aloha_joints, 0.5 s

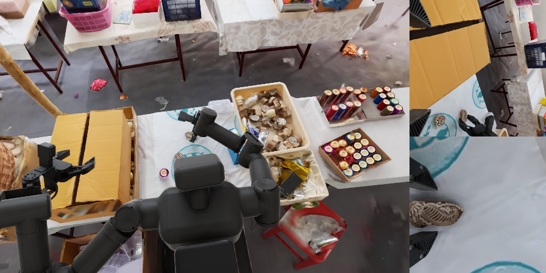R joints 124 -171 -120 -73 4 68 56, 540 10 20, 11 29 -95, 94 -35 1, 63. L joints 63 49 118 -137 82 75 -41, 270 439 424, 75 -29 -59, -38 -93 -2, 108. Camera -193 -15 1288, 49 -3 -87, -10 -99 -2
[1.100, 0.850, 2.065, -2.384, 1.433, 1.313, -0.724, 1.00, 2.168, -2.979, -2.086, -1.279, 0.077, 1.194, 0.974, 0.58]

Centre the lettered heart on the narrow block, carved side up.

[1.100, 0.850, 2.065, -2.384, 1.433, 1.313, -0.724, 1.00, 2.140, -2.914, -2.054, -1.444, 0.081, 1.281, 1.049, 0.75]
